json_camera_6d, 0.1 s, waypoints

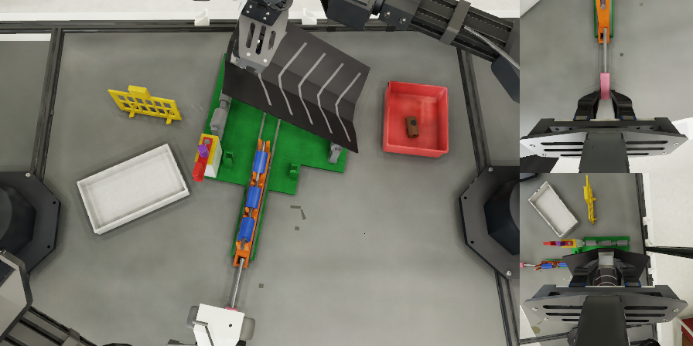R -21 -195 674, -33 21 92, 20 -94 29, 32. L -56 269 705, 10 -16 98, 98 19 -7, 19. Camera 780, 0 -30 -95
{"right": {"position": [-0.021, -0.195, 0.674], "rotation": [-0.922, -0.279, -0.268, 0.199, -0.936, 0.291], "gripper": 0.032}, "left": {"position": [-0.056, 0.269, 0.705], "rotation": [0.179, -0.969, -0.171, 0.979, 0.193, -0.067], "gripper": 0.019}}

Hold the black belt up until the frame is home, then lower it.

{"right": {"position": [-0.021, -0.195, 0.673], "rotation": [-0.922, -0.286, -0.262, 0.205, -0.932, 0.297], "gripper": 0.000}, "left": {"position": [-0.057, 0.260, 0.712], "rotation": [0.181, -0.969, -0.167, 0.980, 0.193, -0.055], "gripper": 0.000}}
